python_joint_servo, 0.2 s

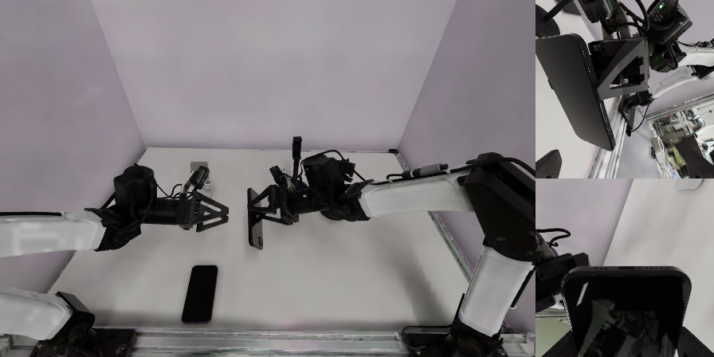R joints 48 104 62 15 -34 51, 261 32 175, 7 93 -37, 36 -37 -86, 72. L joints -31 73 29 32 54 -50, 208 111 217, 6 -99 -14, -50 -15 86, 94. Camera -175 8 661, 75 0 -66, 1 -100 1
right.servo_j([0.837, 1.808, 1.079, 0.261, -0.593, 0.887])
right.gripper.move(0.072)
left.servo_j([-0.550, 1.272, 0.502, 0.554, 0.941, -0.877])
left.gripper.move(0.094)

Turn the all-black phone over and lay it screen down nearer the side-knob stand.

right.servo_j([0.873, 1.802, 1.227, -0.150, -0.446, 0.821])
right.gripper.move(0.058)
left.servo_j([-0.597, 1.177, 0.569, 0.055, 0.788, -0.754])
